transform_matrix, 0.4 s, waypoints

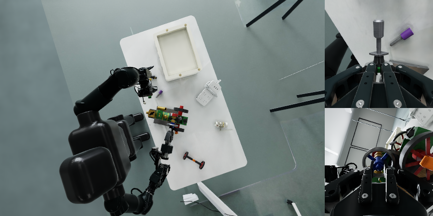R 367 -5 197, 52 86 1, 23 -13 -96, 24. L 298 259 95, 0 -28 -96, 97 -24 7, 7. Camera 334 84 1414, 1 4 -100, 95 -32 0
right matrix: 0.824 0.232 0.517 0.367 -0.499 -0.133 0.856 -0.005 0.267 -0.964 0.006 0.197; gripper: 0.024
left matrix: 0.248 0.969 -0.004 0.298 0.930 -0.239 -0.280 0.259 -0.272 0.066 -0.960 0.095; gripper: 0.007

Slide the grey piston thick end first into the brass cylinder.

right matrix: 0.825 0.231 0.516 0.367 -0.499 -0.133 0.856 -0.005 0.266 -0.964 0.006 0.197; gripper: 0.020
left matrix: 0.013 0.992 0.124 0.353 0.926 0.035 -0.377 0.239 -0.378 0.120 -0.918 0.139; gripper: 0.000
